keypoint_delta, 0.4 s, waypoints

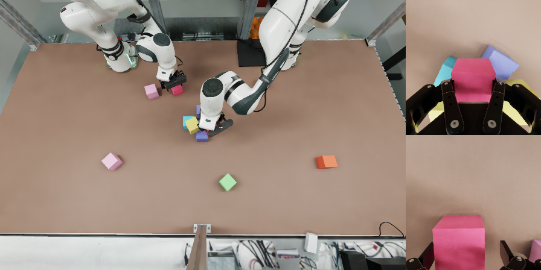R -190 899 626, -2 100 1, -89 -1 -46, 88. L 25 840 338, 0 100 0, -87 0 -50, 54. Camera 935, -2 94 33, 100 2 0

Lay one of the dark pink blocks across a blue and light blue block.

R507502506507500498498502496 L500500500535500520464500480
